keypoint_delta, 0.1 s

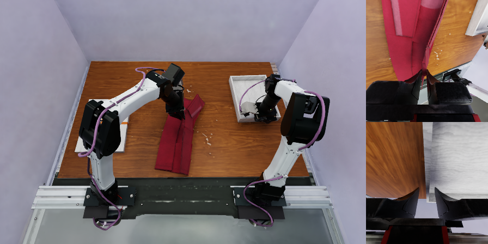R 424 813 484, 0 100 -1, -6 1 100, 44. L 8 723 438, 39 91 15, 92 -39 -4, 12. Camera 844, 1 87 49, 100 -2 0

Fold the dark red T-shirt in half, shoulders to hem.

R500500500500500504500500496 L479525512539466509566466511
